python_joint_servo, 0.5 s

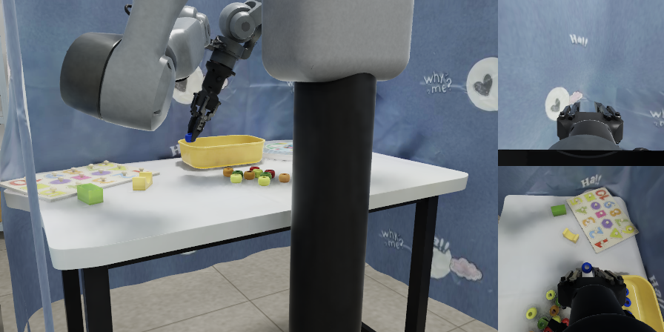R joints 32 67 -97 93 71 -29 -14, 451 64 102, 8 40 -92, 100 -2 7, 27. L joints 69 -67 -7 -122 -21 17 -69, 476 315 303, 81 57 -8, 58 -82 0, 39. Camera -556 464 268, 85 -48 -22, -49 -87 0
right.servo_j([0.554, 1.171, -1.686, 1.621, 1.243, -0.507, -0.245])
right.gripper.move(0.027)
left.servo_j([1.211, -1.166, -0.115, -2.135, -0.368, 0.305, -1.203])
left.gripper.move(0.039)

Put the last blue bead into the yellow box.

right.servo_j([0.593, 1.149, -1.740, 1.604, 1.215, -0.468, -0.295])
right.gripper.move(0.008)
left.gripper.move(0.040)
